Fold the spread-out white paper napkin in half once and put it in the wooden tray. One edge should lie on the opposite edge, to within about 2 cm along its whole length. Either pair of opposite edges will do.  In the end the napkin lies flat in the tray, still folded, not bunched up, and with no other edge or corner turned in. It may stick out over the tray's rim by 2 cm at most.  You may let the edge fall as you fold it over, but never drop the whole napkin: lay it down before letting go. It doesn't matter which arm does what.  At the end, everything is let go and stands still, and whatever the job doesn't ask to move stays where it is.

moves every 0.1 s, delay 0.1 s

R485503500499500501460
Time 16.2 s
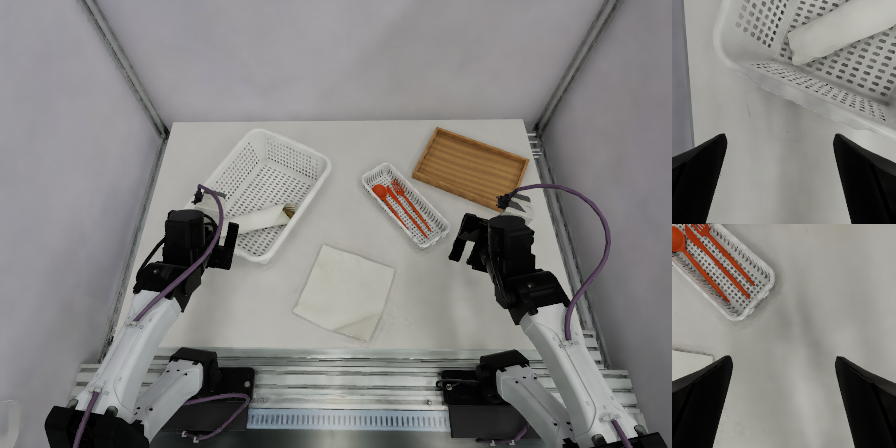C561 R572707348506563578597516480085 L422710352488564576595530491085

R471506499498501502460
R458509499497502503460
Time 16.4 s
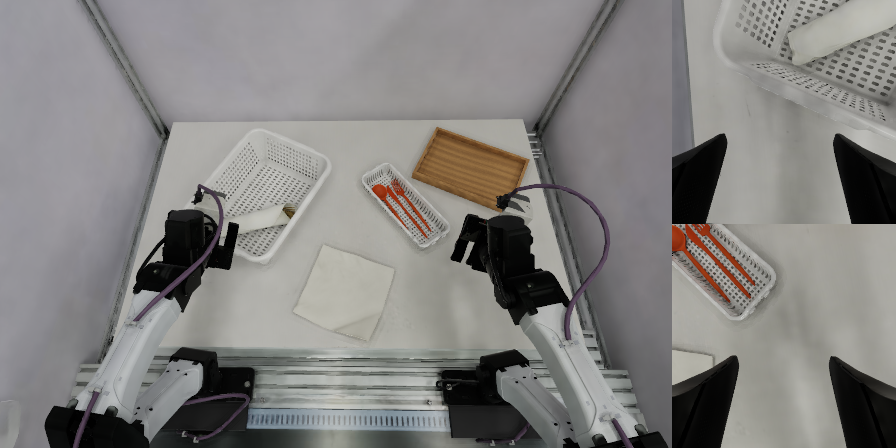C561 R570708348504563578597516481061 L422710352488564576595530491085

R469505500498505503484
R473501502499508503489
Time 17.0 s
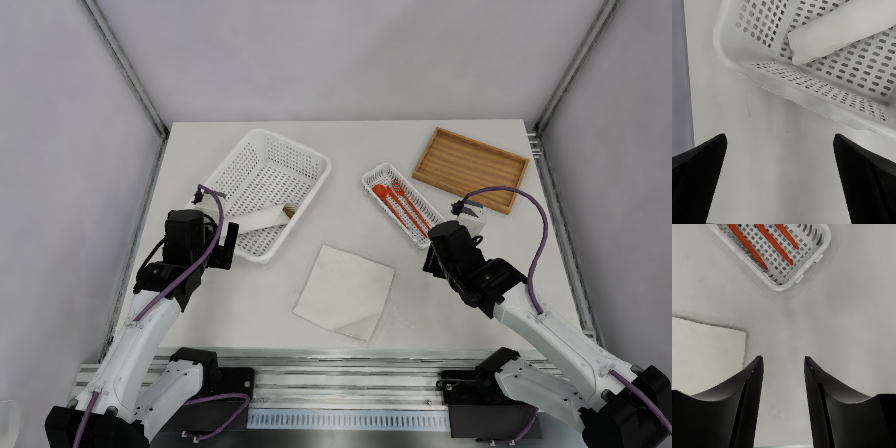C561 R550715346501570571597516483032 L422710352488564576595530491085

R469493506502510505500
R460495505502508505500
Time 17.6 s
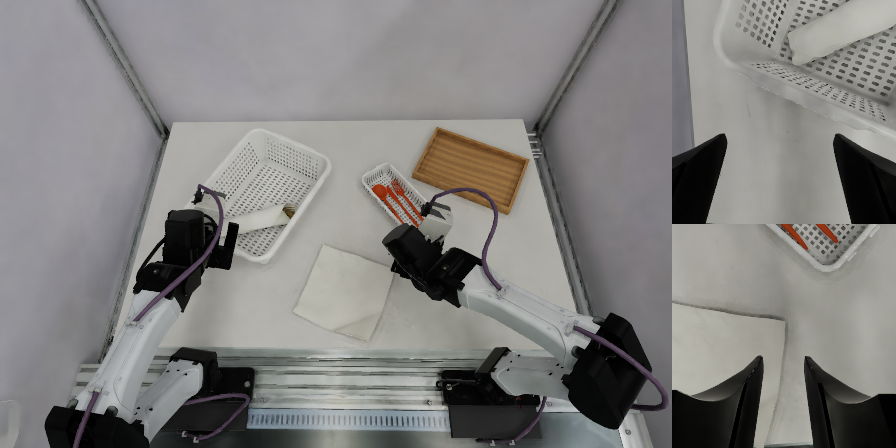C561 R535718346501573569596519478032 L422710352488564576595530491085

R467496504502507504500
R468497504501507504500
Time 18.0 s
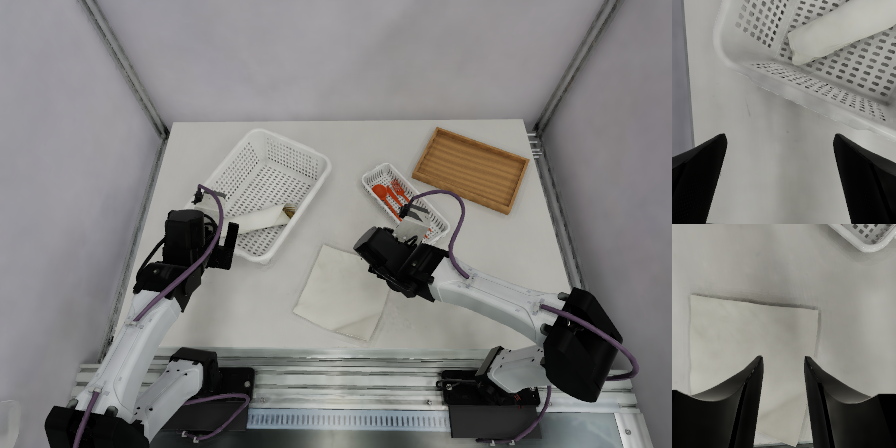C561 R523720345501575567595521475032 L422710352488564576595530491085

R467498504501505502500
R468500503501506502500
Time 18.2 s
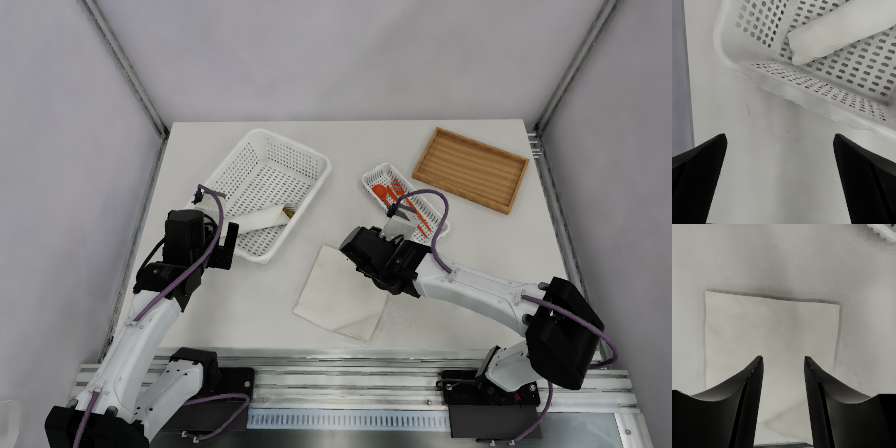C561 R516721345500575566594523475032 L422710352488564576595530491085

R467501504501506503500
R460503504501506503500
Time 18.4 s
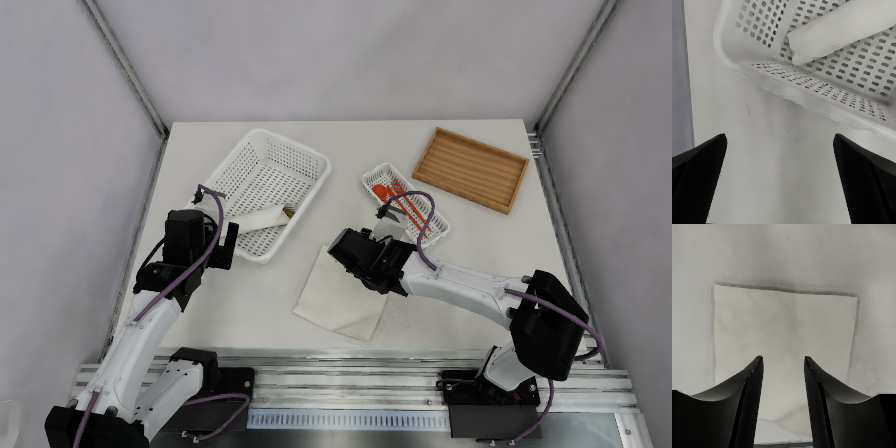C561 R511722345500576565594523473032 L422710352488564576595530491085

R469502502501505502500
R470505502501505502500
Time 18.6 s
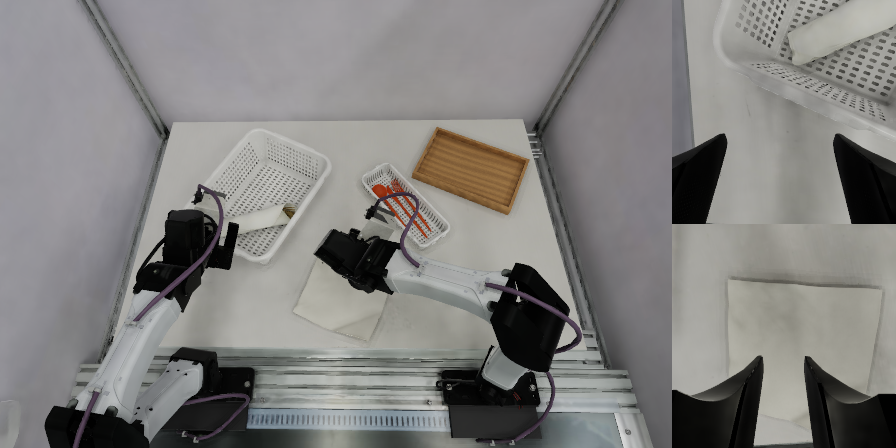C561 R505724345499577564593524472032 L422710352488564576595530491085

R472506503501505502500
R468508503501505502500
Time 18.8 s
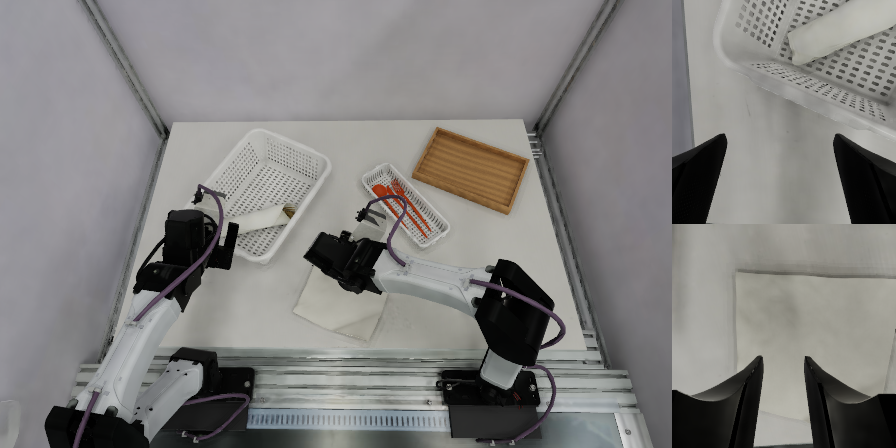C561 R501726345499578563592525471032 L422710352488564576595530491085

R476506502501504501500
R481504501501504501500
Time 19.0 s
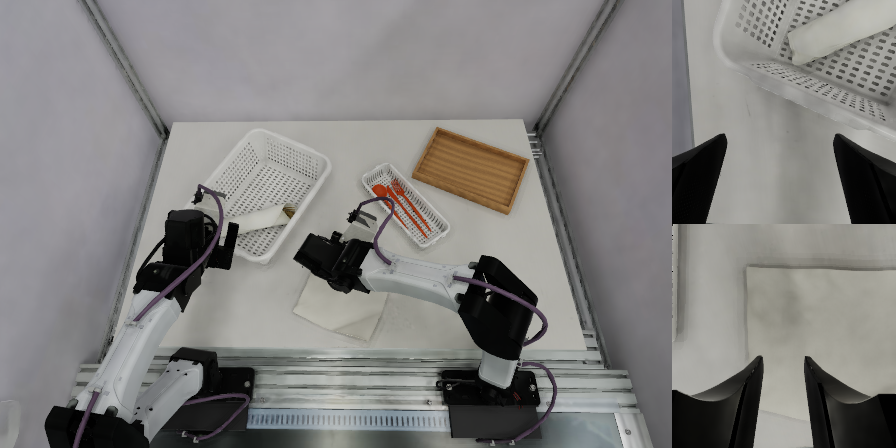C561 R496728345499578562592525470032 L422710352488564576595530491085

R484501502502503502500
R483501503502503502500
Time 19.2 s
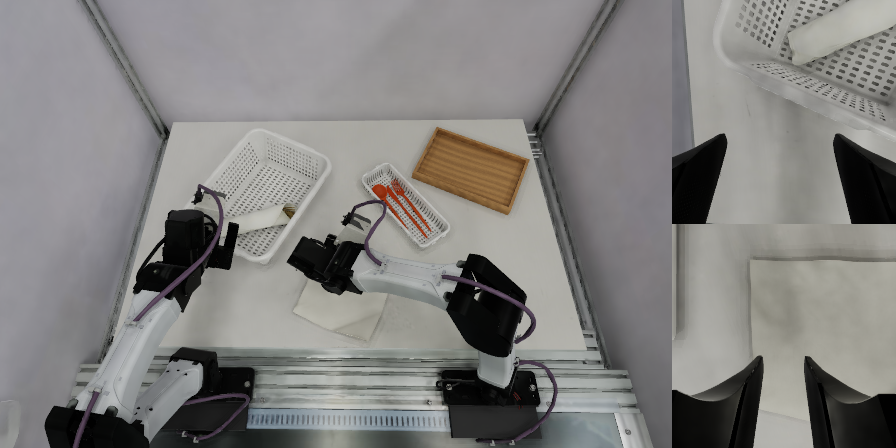C561 R493730345499579561591525468032 L422710352488564576595530491085

R483502502501502501500
R484501502502502501500
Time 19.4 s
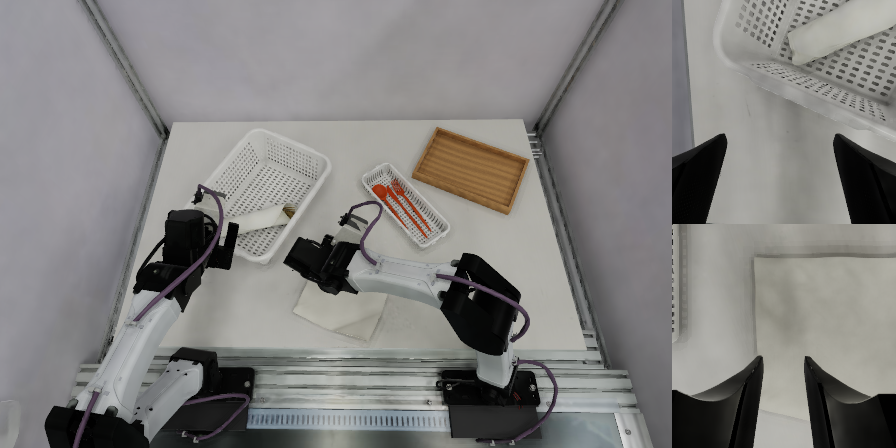C561 R491731345500579561591525468032 L422710352488564576595530491085

R486499502502502502500
R488499501
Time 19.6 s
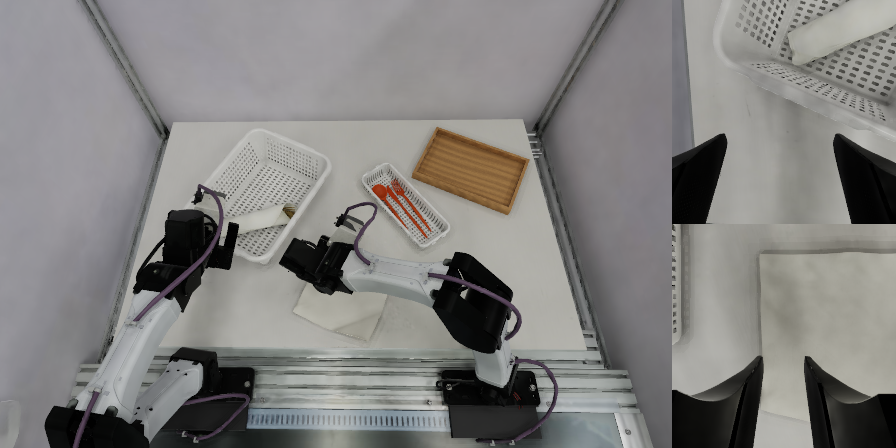C561 R489732345499579561591526468032 L422710352488564576595530491085

R488499502502502502500
R486499503502502502500
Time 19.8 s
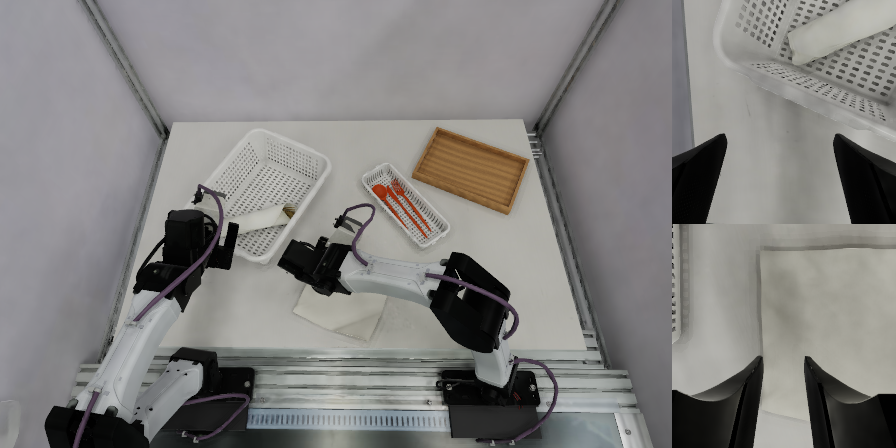C561 R489733345500579561591526467032 L422710352488564576595530491085

R487498502
R489496502
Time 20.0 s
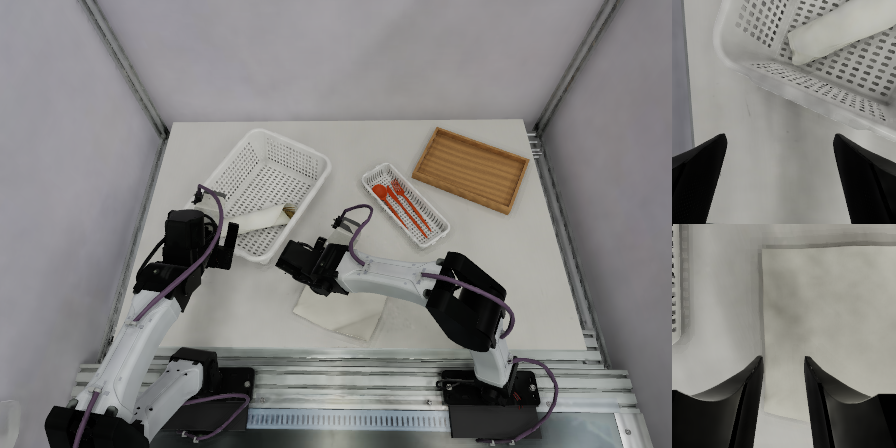C561 R488734345500580561591526467032 L422710352488564576595530491085

R492494502
R494494502
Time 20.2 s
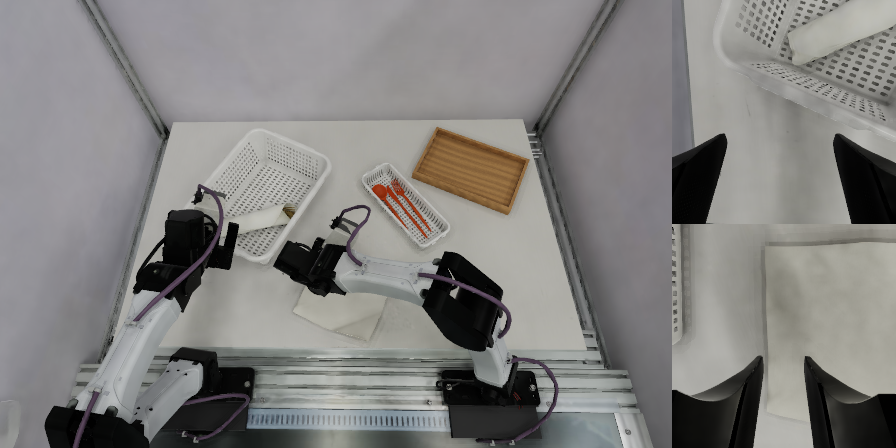C561 R487735345500580561591526467032 L422710352488564576595530491085

R494494502
R494494502
R494494502
R494494502
R494494502
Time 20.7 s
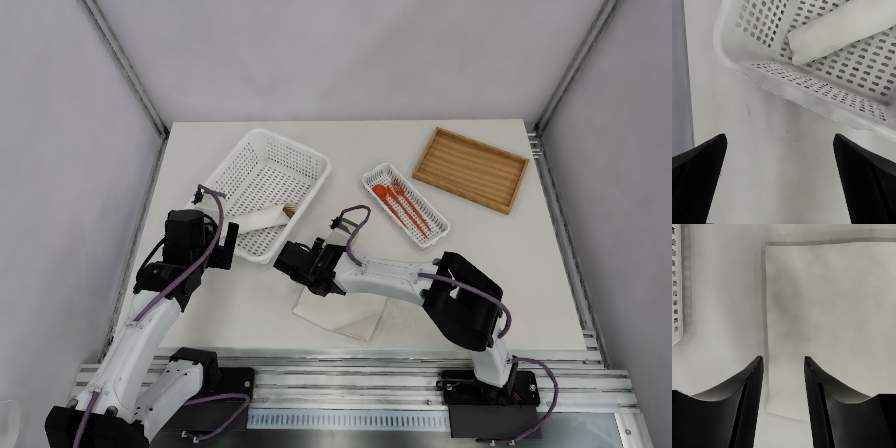C561 R487735345499580561590526466032 L422710352488564576595530491085

R495494502
R498496502
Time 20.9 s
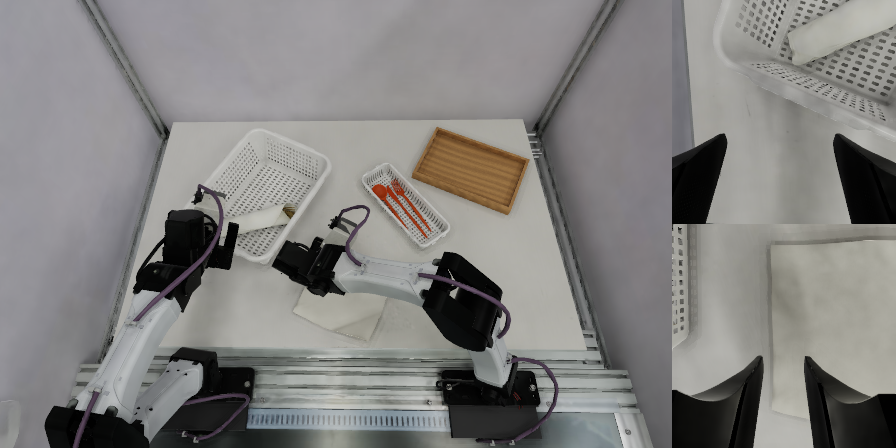C561 R485734345498579561590528466032 L422710352488564576595530491085

R502499502
R504500502
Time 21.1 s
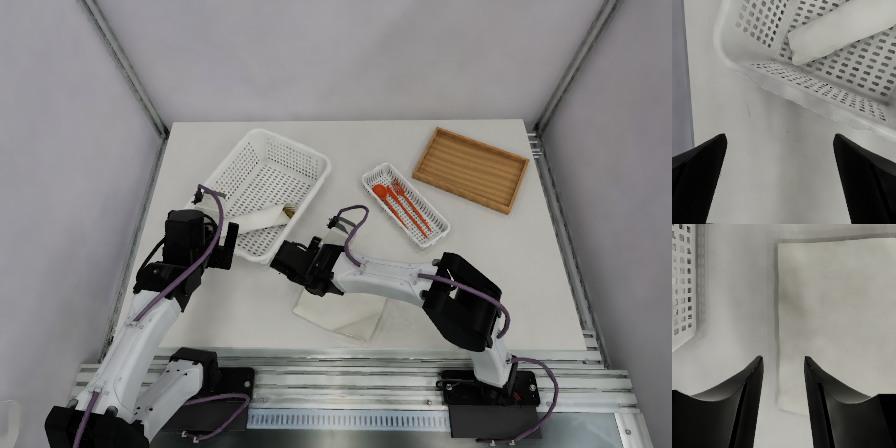C561 R484733345497579561590529467032 L422710352488564576595530491085

R504500502
R504500502
R504500502
R504501502
R504501502
R504500501
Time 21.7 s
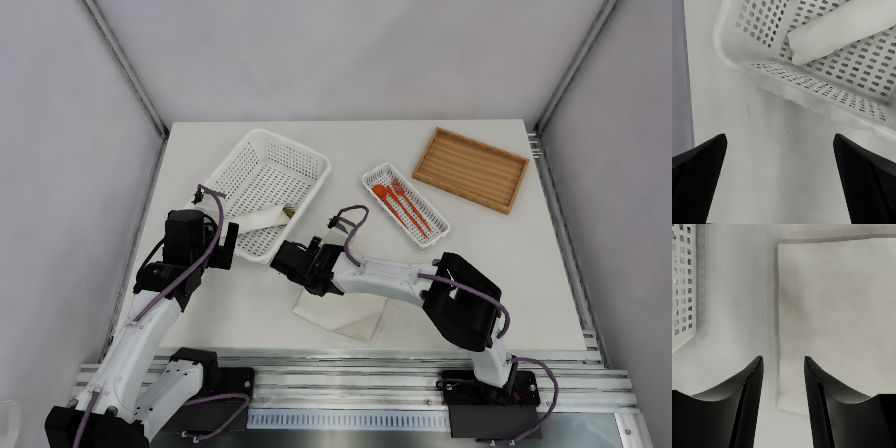C561 R484733345498579561590529466032 L422710352488564576595530491085

R504500501
R504500501
R503500501
R503500501
R503500501
R504500501
R503500501
R502503500495499499500
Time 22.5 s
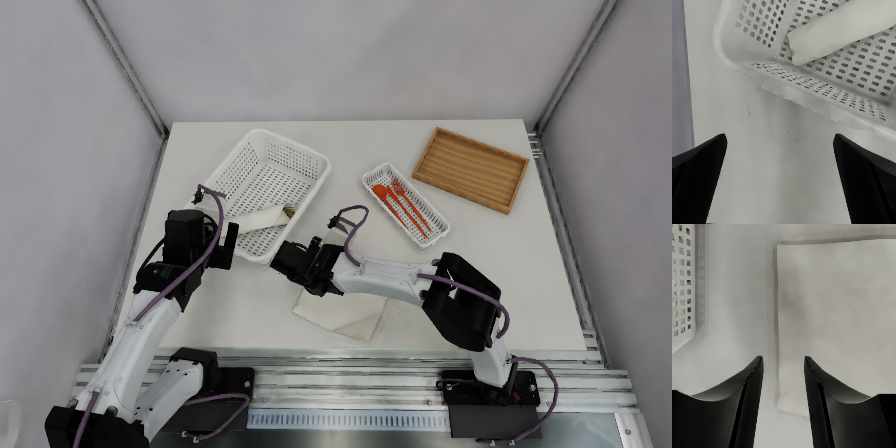C561 R484733345498579562590529466032 L422710352488564576595530491085

R500506500491498500500
R499507499489498501500
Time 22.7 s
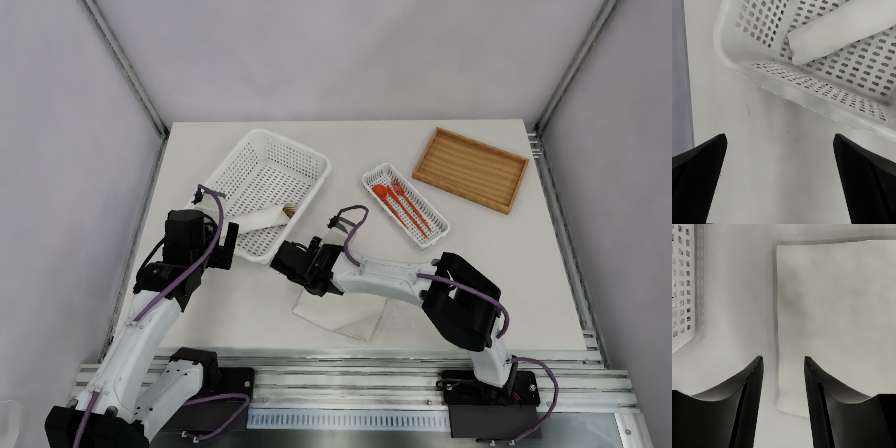C561 R484733345498579561590528466032 L422710352488564576595530491085

R499510497485496502500
R500511496483495502500
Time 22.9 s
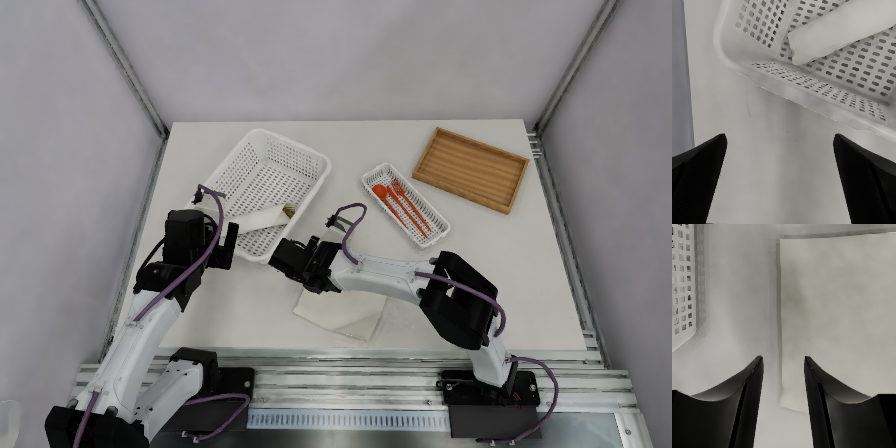C561 R483734345497581558590528465032 L422710352488564576595530491085

R499510495483495502500
R498511494482494503500
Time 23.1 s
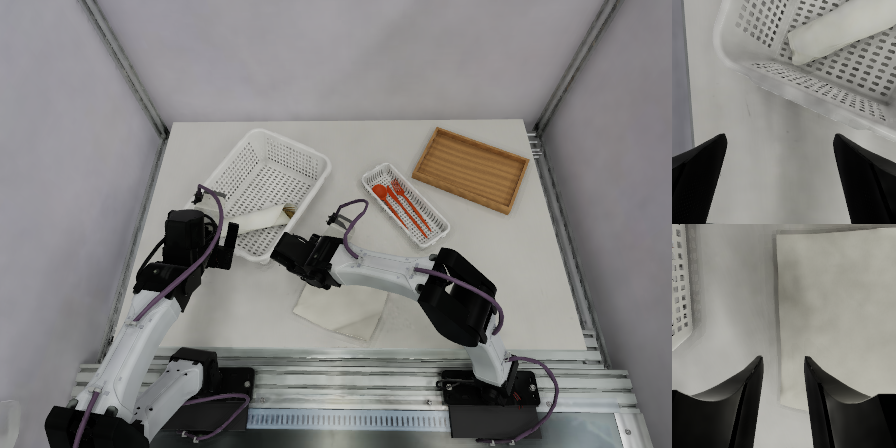C561 R483735346496585553589527464032 L422710352488564576595530491085

R497511492481493503500
R498510492483493503500
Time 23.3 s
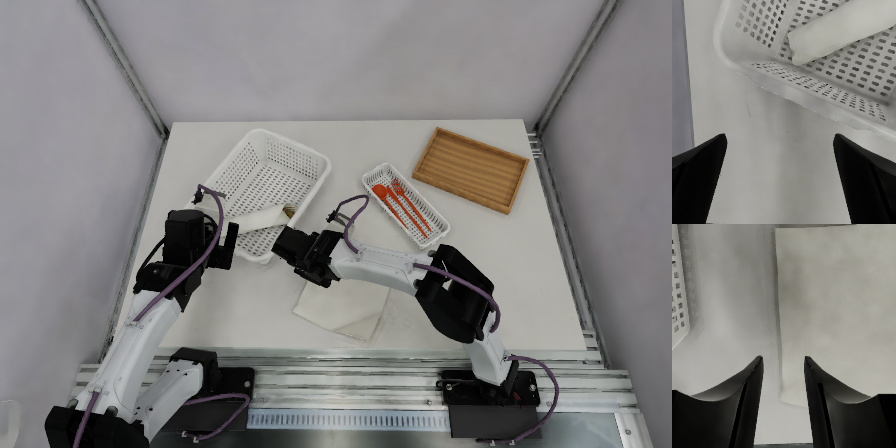C561 R482736346494588547589526463032 L422710352488564576595530491085

R498510492482493503500
R497510491482493503500
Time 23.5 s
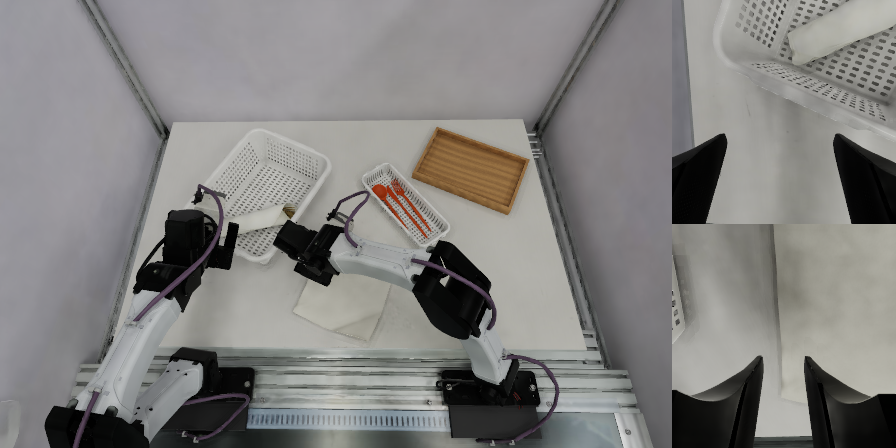C561 R482738345492591541589524462032 L422710352488564576595530491085

R497509491483493503500
R497509491482493503500
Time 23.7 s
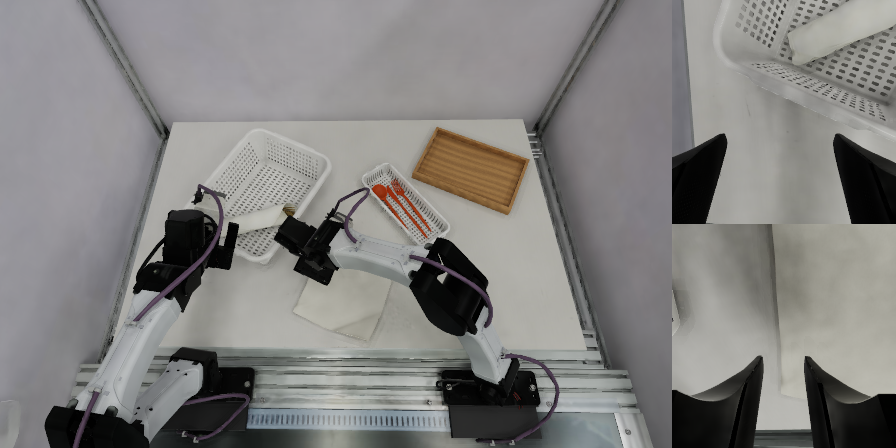C561 R481739345491593535590523462032 L422710352488564576595530491085

R499509490481493503500
R498507491482493504500
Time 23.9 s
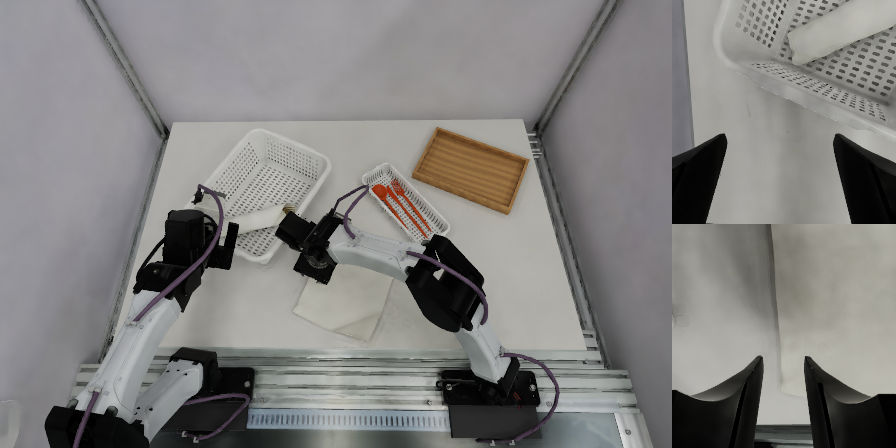C561 R481741345489595528590521462032 L422710352488564576595530491085

R499507491482493504500
R499508490481493504500
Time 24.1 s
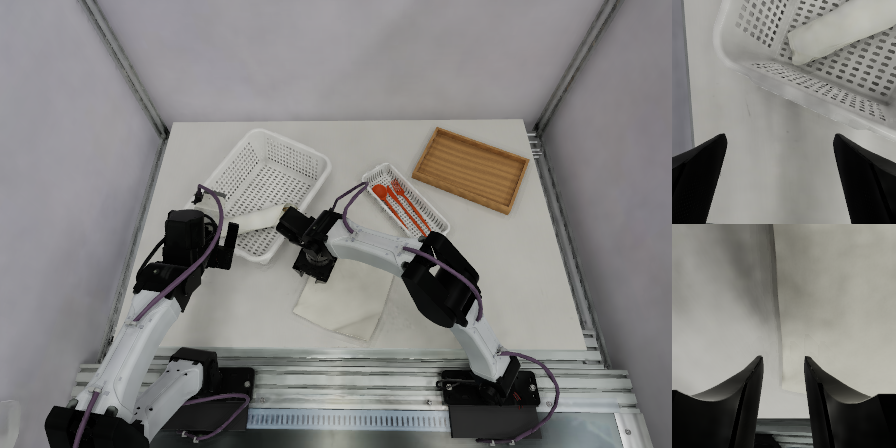C561 R480742345488597521590520462032 L422710352488564576595530491085

R498506490482493504500
R499507491485494504500
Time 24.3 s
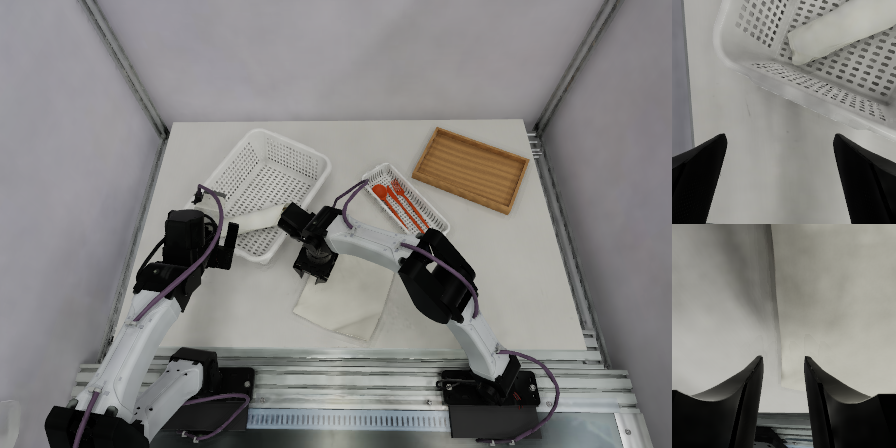C561 R479743344486598515591519462032 L422710352488564576595530491085

R501507490489495503500
R501505491492496503500
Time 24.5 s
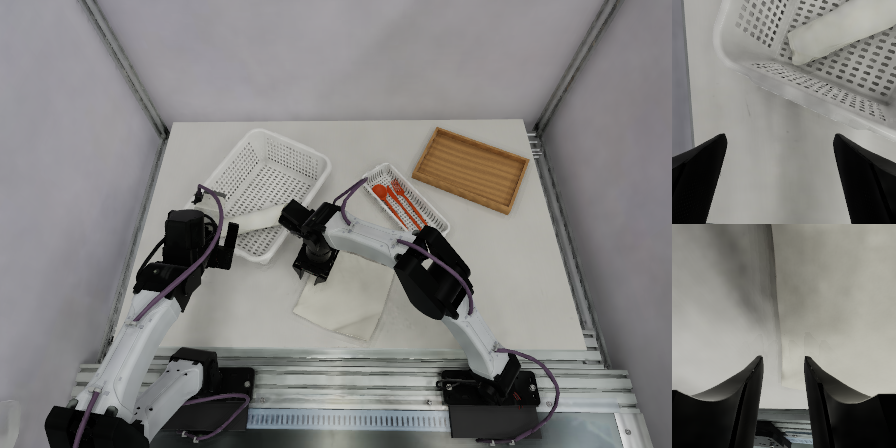C561 R479745344485598509591517462032 L422710352488564576595530491085

R500505493494496503500
R501508494495497502500
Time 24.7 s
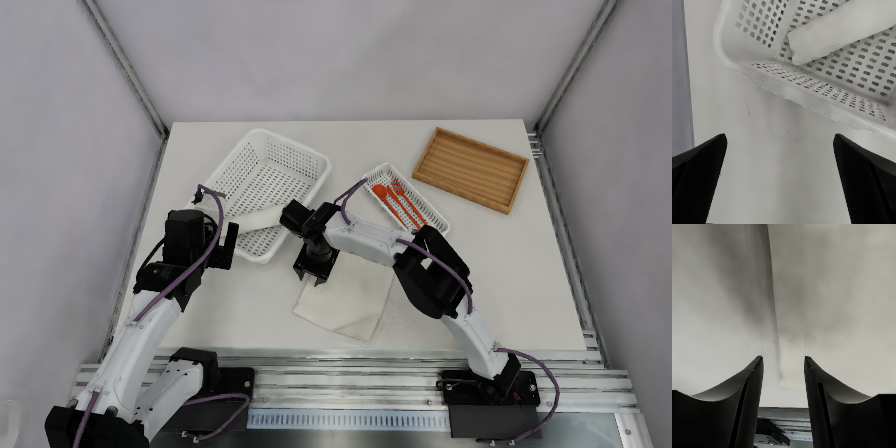C561 R479745344485599507591517463032 L422710352488564576595530491085

R502509495495497502500
R502511496496497502500
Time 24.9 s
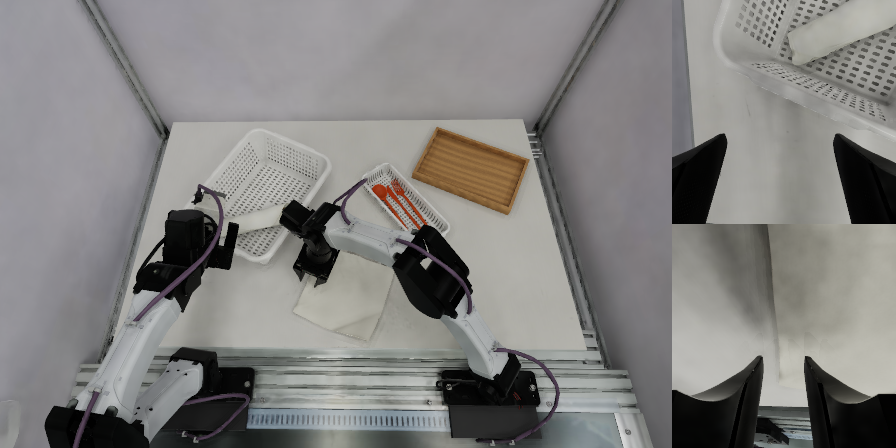C561 R479746343485599506591517463032 L422710352488564576595530491085

R501512496496497502500
R502512496496498502500
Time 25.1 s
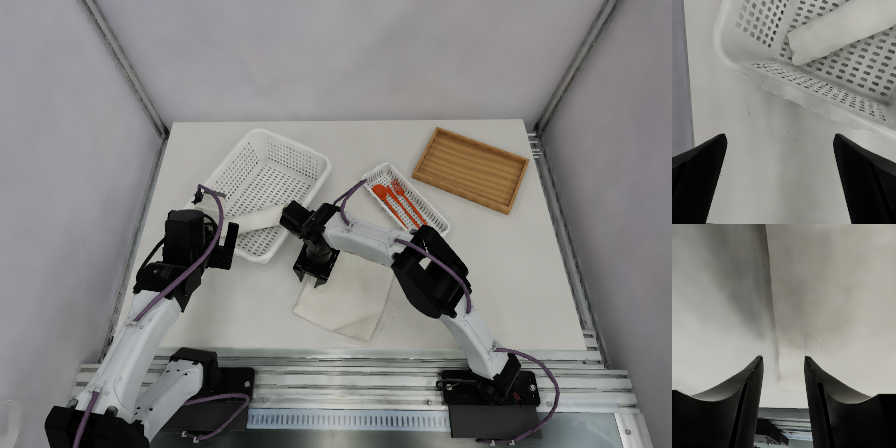C561 R479746343485599506591517463032 L422710352488564576595530491085

R503515495496498502500
R503516495496498502500
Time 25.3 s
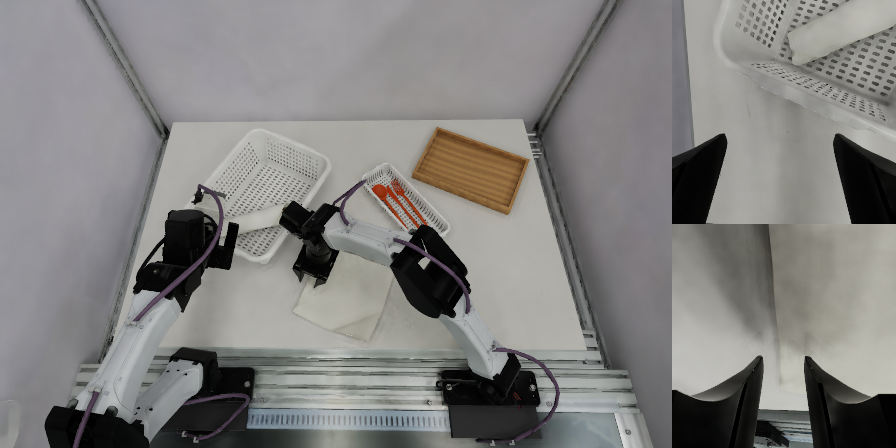C561 R479747343484599506591517463032 L422710352488564576595530491085

R503514495496498502500
R502514496496498502500
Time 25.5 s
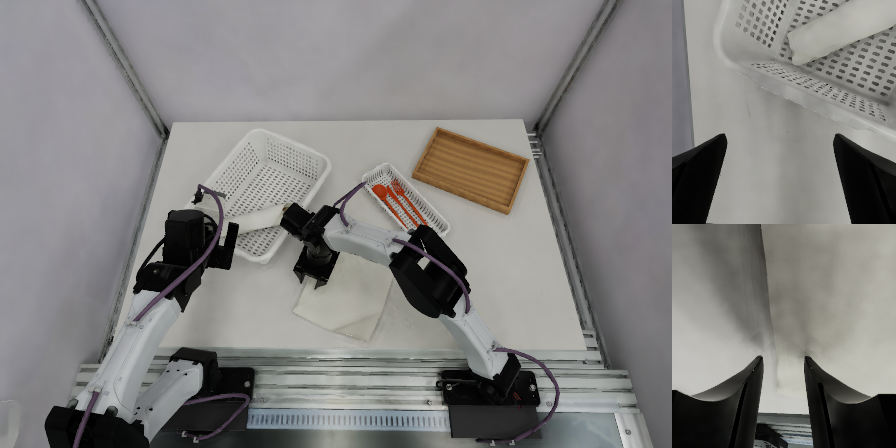C561 R479749343485599506591517463032 L422710352488564576595530491085

R502514496496498502500
R502515496496498502500
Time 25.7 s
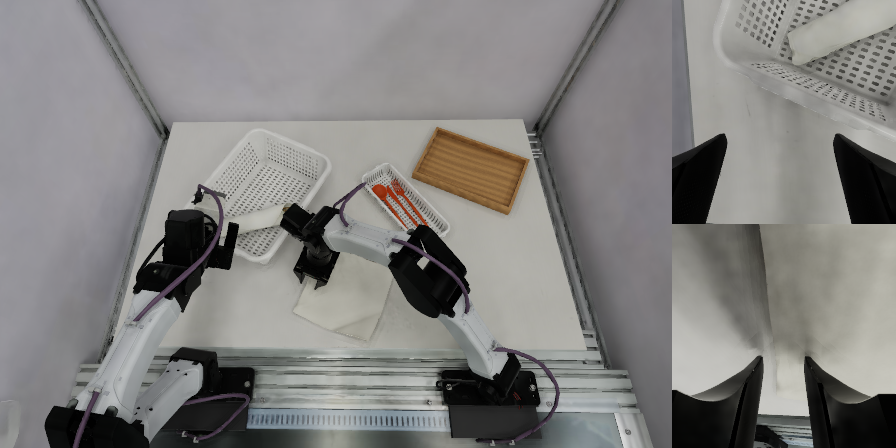C561 R479749343485599506591517463032 L422710352488564576595530491085

R502518496496498502500
R502521496496498502500
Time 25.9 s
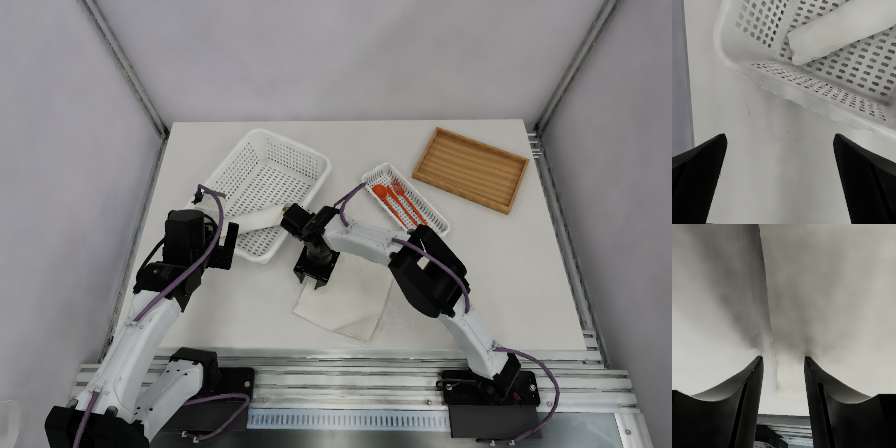C561 R479749343484599506591517463032 L422710352488564576595530491085

R500500500500500500500
hold
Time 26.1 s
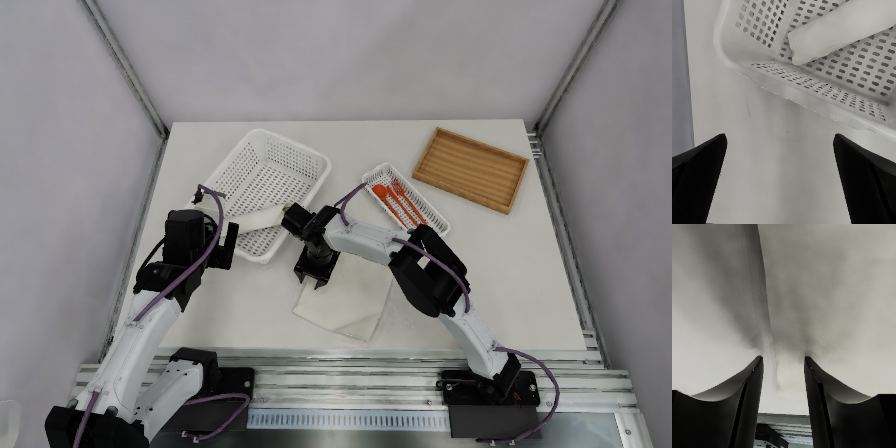C561 R479749343484599505591517463032 L422710352488564576595530491085

R501500501
R501500502
R501500501
R501500501500500500468
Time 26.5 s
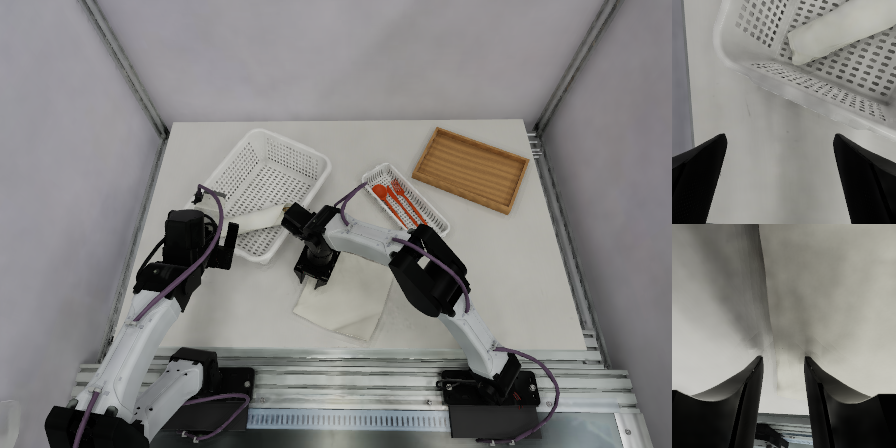C561 R479749343484599505591517463032 L422710352488564576595530491085

R502501500499500500468
R501500500499500500479
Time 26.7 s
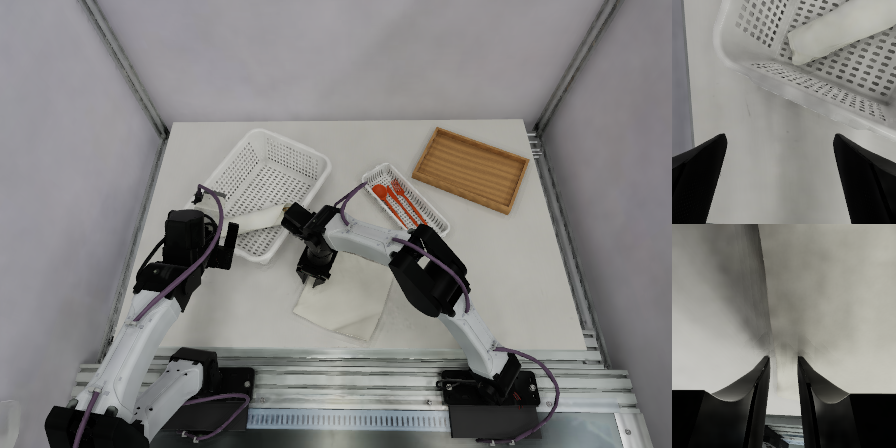C561 R479749344484599506591517463015 L422710352488564576595530491085

R500500499499500501492
R500500499499500501492
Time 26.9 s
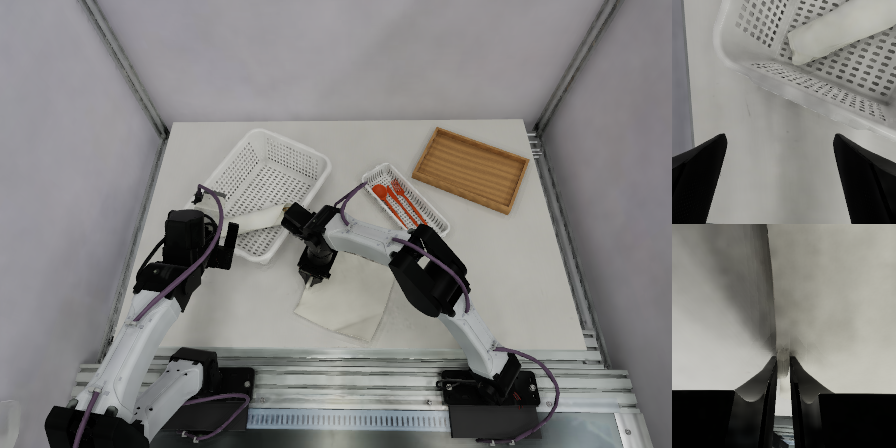C561 R479749344484599506591517463009 L422710352488564576595530491085

R500500499499500501492
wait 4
R502484498500499507492
R504468498501498513492
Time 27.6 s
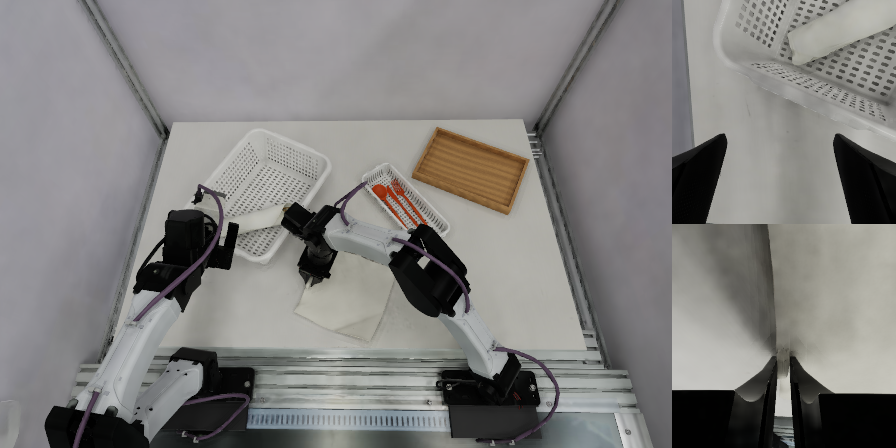C561 R479749344485599506591517463009 L422710352488564576595530491085

R511453495503498517492
R513440494505498520492
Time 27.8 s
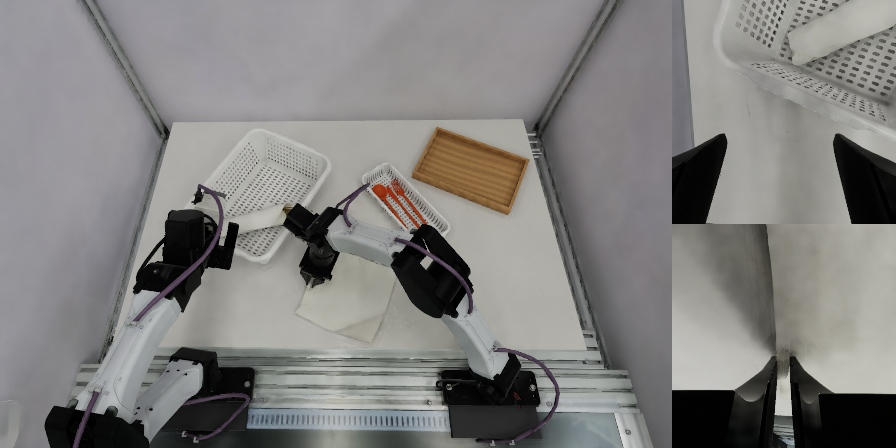C561 R481748342482598506591519463009 L422710352488564576595530491085

R516436496508498523492
R519440495509497523492
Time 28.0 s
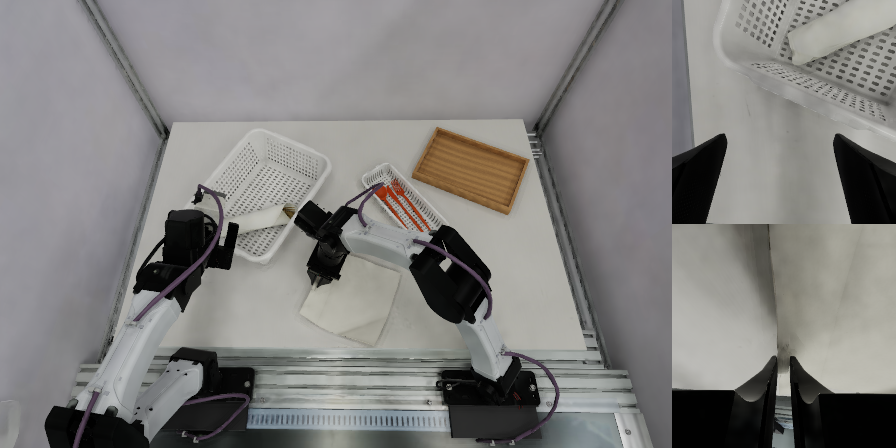C561 R484741341475597508589526462009 L422710352488564576595530491085

R525453490508496521492
R528462488508496520492
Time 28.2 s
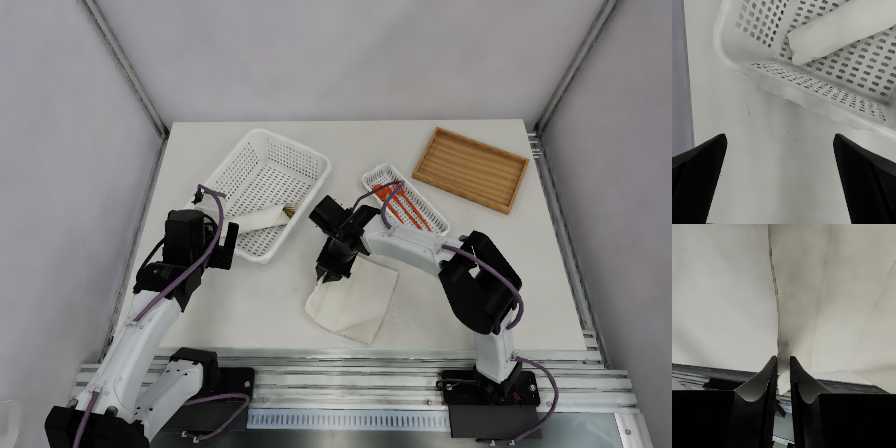C561 R488733340467594512586535462009 L422710352488564576595530491085

R519473491506496516492
R520479491507496517492
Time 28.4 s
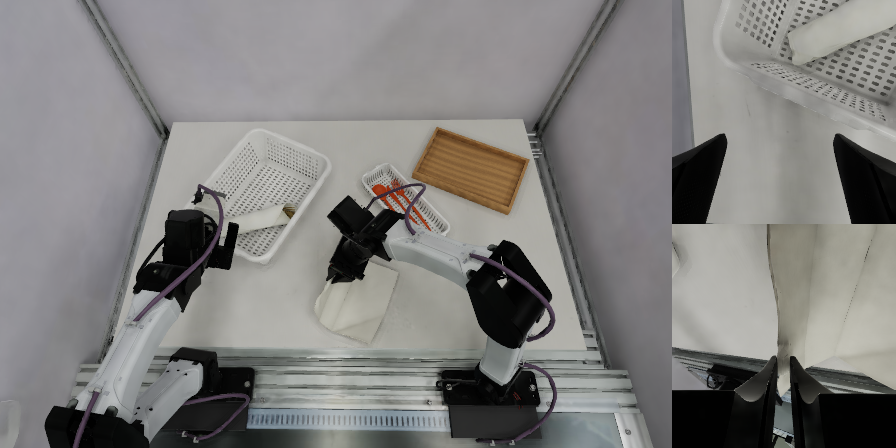C561 R494729338461591514583542463009 L422710352488564576595530491085

R522483490508495518492
R521488489506495515492
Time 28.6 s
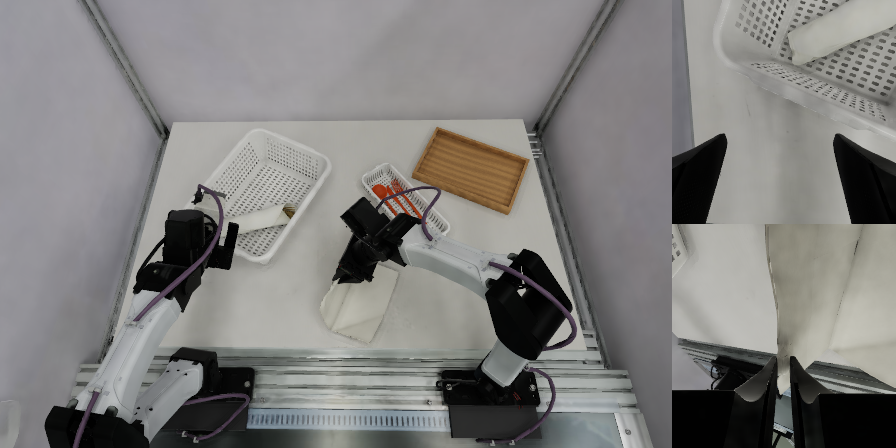C561 R498727337456588516580547463009 L422710352488564576595530491085

R521490491507495515492
R515493494508495516492
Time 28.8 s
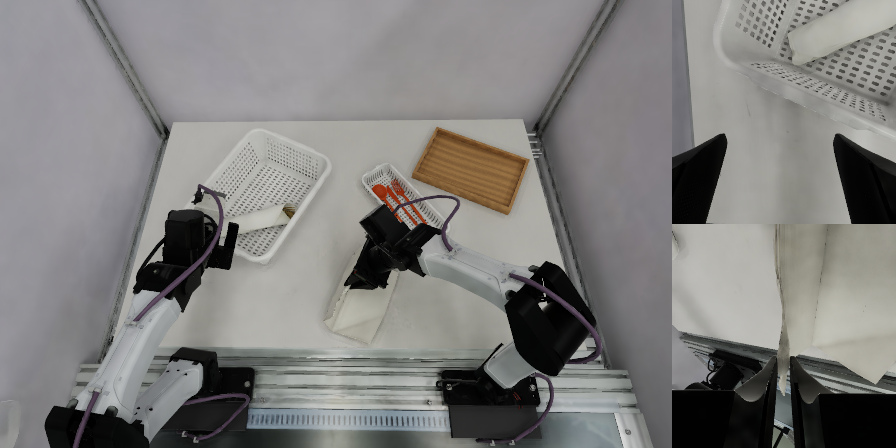C561 R504726335452586517578551463009 L422710352488564576595530491085

R518501491508495515492
R511498494507495512492
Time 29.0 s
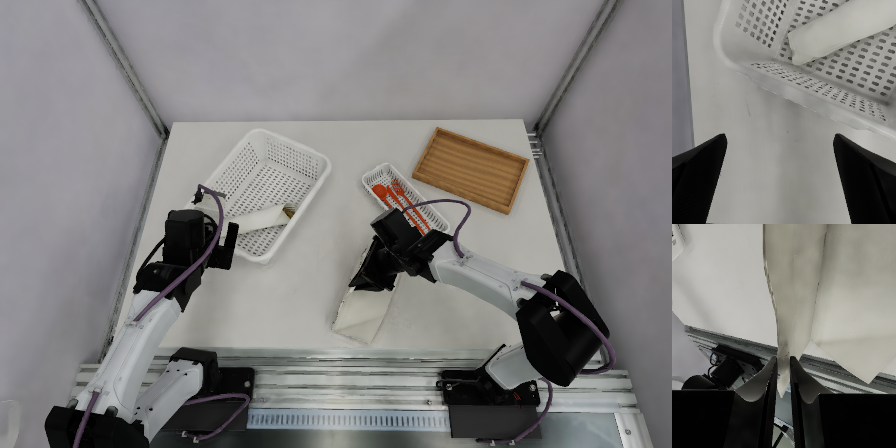C561 R507727333448583518575555464009 L422710352488564576595530491085

R505495497508495512492
R501495498508494512492
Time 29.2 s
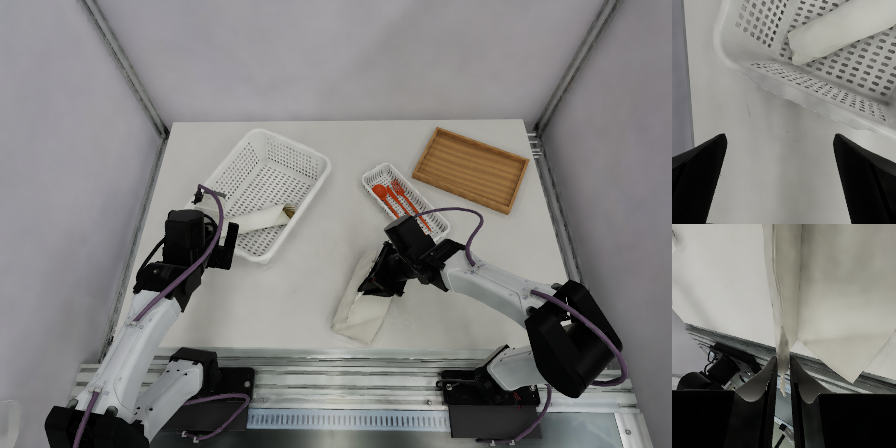C561 R510729332445581520573558464009 L422710352488564576595530491085

R504499496507495511492
R505498497506495510492
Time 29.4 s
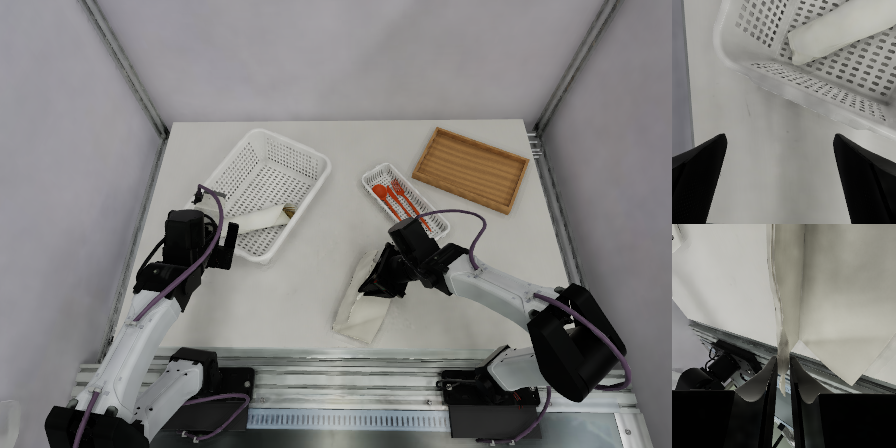C561 R511730331442579521571561466009 L422710352488564576595530491085

R502496498506495509492
R501495498506495509492
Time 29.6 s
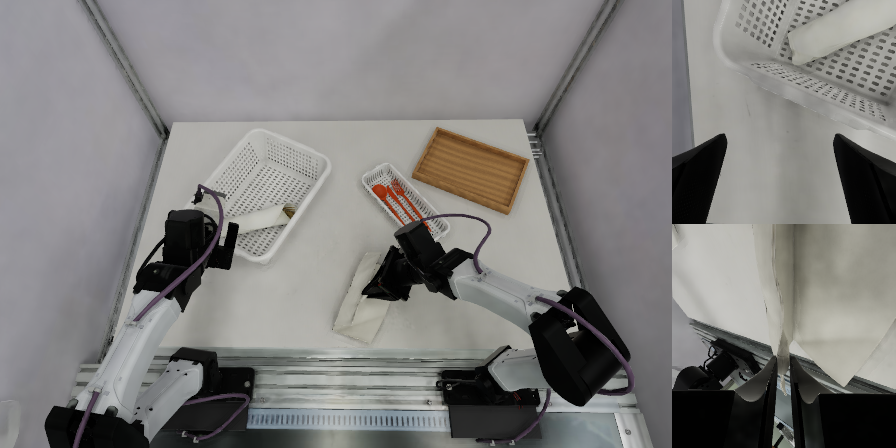C561 R513731331441578521570563466009 L422710352488564576595530491085

R501496497506495509492
R502496497506495509492
